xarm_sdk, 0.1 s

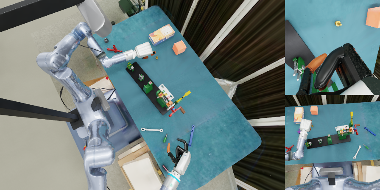R 302 -358 301, 10 100 0, 100 -10 0, 41, tips -39 90 119, -59 124 141, -43 77 79, -57 76 66, -73 78 56. L 488 184 151, 32 -26 -91, 90 -20 38, 23, tips 13 95 118, 35 121 141, 30 83 80, 44 81 69, 59 84 56. Camera 197 -224 1051, 12 20 -97, 87 -50 0
right.set_servo_cartesian([301.7, -357.8, 301.1, 3.6, -89.8, -99.3])
right.set_gripper_position(345)
right.move_thumb(-39.0, 90.2, 119.0)
right.move_index(-58.9, 124.3, 141.2)
right.move_middle(-42.6, 77.1, 78.7)
right.move_ring(-56.9, 76.2, 66.1)
right.move_little(-72.6, 78.1, 56.4)
left.set_servo_cartesian([488.1, 184.1, 151.4, 157.4, 10.0, 73.6])
left.set_gripper_position(190)
left.move_thumb(13.0, 94.6, 118.2)
left.move_index(34.8, 120.6, 140.6)
left.move_middle(30.0, 83.5, 79.7)
left.move_ring(44.4, 81.4, 69.3)
left.move_little(58.5, 84.3, 56.3)

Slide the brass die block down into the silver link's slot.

right.set_servo_cartesian([301.6, -357.8, 300.9, 35.7, -89.8, -131.3])
right.set_gripper_position(358)
right.move_thumb(-38.6, 90.9, 118.1)
right.move_index(-58.9, 123.5, 141.1)
left.set_servo_cartesian([502.7, 193.0, 141.5, 160.7, 17.4, 78.9])
left.set_gripper_position(169)
left.move_thumb(13.2, 94.3, 118.8)
left.move_index(34.8, 121.4, 140.8)
